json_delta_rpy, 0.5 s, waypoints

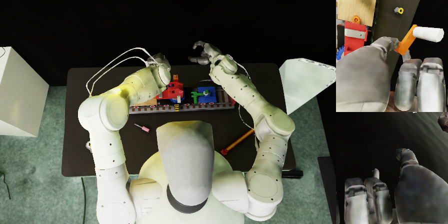R 665 -100 205, 32 73 -61, -88 46 9, 52, tips -37 -65 203, -33 -125 202, -15 -76 99, 4 -80 92, 22 -87 79. L 582 87 211, 27 44 -86, 87 -48 2, 15, tips -31 92 191, -31 115 191, -12 79 97, 5 80 91, 24 86 80. Camera 3 52 1301, 32 -1 -95, -7 -100 -1

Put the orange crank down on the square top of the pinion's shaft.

{"right": {"position": {"x": -5.2, "y": 3.6, "z": -28.1}, "rotation": {"roll": -1.6, "pitch": 1.7, "yaw": -1.2}, "grip": 0.57, "thumb": {"thumb_x": 0.2, "thumb_y": -0.5, "thumb_z": -0.1}, "index": {"index_x": 0.3, "index_y": 0.8, "index_z": -0.1}, "middle": {"middle_x": 0.0, "middle_y": 0.1, "middle_z": 0.1}, "ring": {"ring_x": 0.0, "ring_y": 0.1, "ring_z": 0.1}}, "left": {"position": {"x": -7.8, "y": -32.1, "z": 13.1}, "rotation": {"roll": 1.7, "pitch": -1.1, "yaw": -3.0}, "grip": 0.00, "thumb": {"thumb_x": -0.4, "thumb_y": -0.7, "thumb_z": 0.4}, "index": {"index_x": 0.2, "index_y": -0.7, "index_z": -0.3}, "middle": {"middle_x": 0.1, "middle_y": -0.1, "middle_z": 0.1}}}
